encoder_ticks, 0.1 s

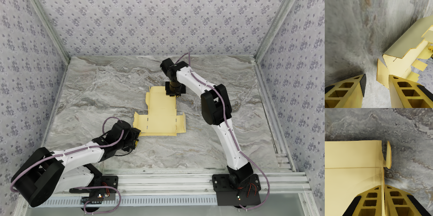R joints 31 142 125 -66 6 32, 449 -61 27, 17 -3 -99, -4 -100 3, 1. L joints -41 65 15 3 2 -101, 210 128 26, 50 -45 -74, 69 -31 65, 30. Camera -186 15 942, 52 -1 -86, -1 -100 0
2397,3659,3468,1301,2122,2412,1,1587,2788,2214,2083,2074,899,30

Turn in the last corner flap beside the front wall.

2397,3659,3468,1301,2122,2412,0,1586,2820,2214,2143,2077,904,32
